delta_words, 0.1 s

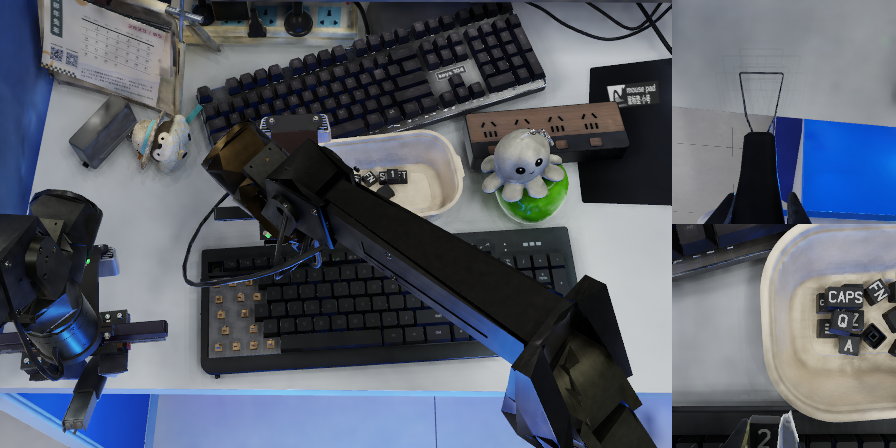R -60 800 393, -1 91 42, 100 -1 4, 14. L -268 795 218, 0 99 -11, 100 0 8, 24. Camera 878, -3 90 43, 100 3 0

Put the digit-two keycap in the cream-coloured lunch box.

R right 28 away 20 tipnear 3 ccw 1 tipright 1 close 4 L right 0 tipaway 0 close 24
